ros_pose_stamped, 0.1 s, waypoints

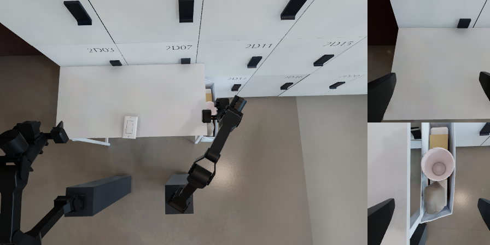R 416 -454 54, 32 13 -94, 1 -99 -14, 86. L 348 246 283, 76 -2 -65, 0 -100 2, 86. Camera 200 -286 1119, 17 0 -99, -3 -100 -1
right_pose: {position: {x: 0.4158, y: -0.4537, z: 0.0544}, orientation: {x: -0.984, y: 0.004, z: -0.163, w: 0.068}}
right_gripper: {position: 0.0860}
left_pose: {position: {x: 0.3483, y: 0.2457, z: 0.2828}, orientation: {x: 0.908, y: 0.003, z: 0.420, w: 0.011}}
left_gripper: {position: 0.0858}

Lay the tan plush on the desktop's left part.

right_pose: {position: {x: 0.4014, y: -0.4861, z: 0.0066}, orientation: {x: -0.984, y: 0.013, z: -0.139, w: 0.110}}
left_pose: {position: {x: 0.3482, y: 0.2454, z: 0.2830}, orientation: {x: 0.908, y: 0.002, z: 0.420, w: 0.011}}
